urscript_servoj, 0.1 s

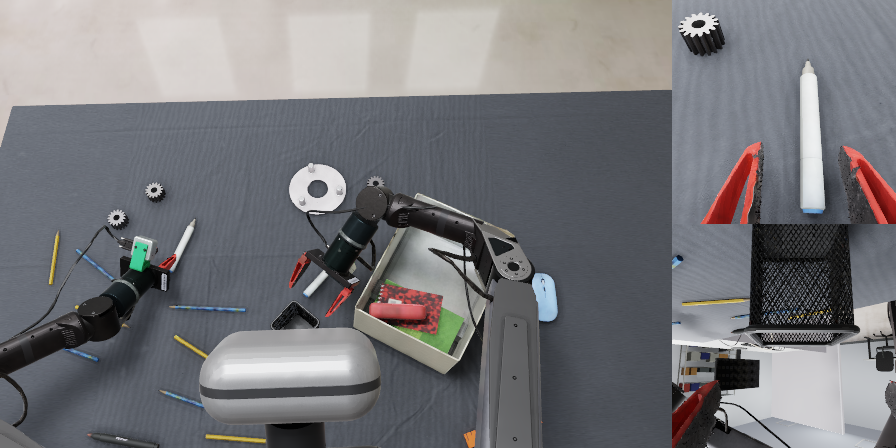R joints 24 161 -101 40 -74 92, 373 -10 141, -60 56 -58, -68 -73 0, 89. L joints -7 119 -71 -91 -32 103, 514 316 54, 76 -30 -57, -36 -93 0, 39. Camera 27 -46 1208, 43 -2 -90, -5 -100 0
servoj([0.4255, 2.8048, -1.7708, 0.6944, -1.2934, 1.6011]) # right
rq_move(2) # right
servoj([-0.1227, 2.0816, -1.2326, -1.5952, -0.5500, 1.7967]) # left
rq_move(146) # left

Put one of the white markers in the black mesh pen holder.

servoj([0.4272, 2.8090, -1.7930, 0.6229, -1.2877, 1.5961]) # right
rq_move(0) # right
rq_move(143) # left
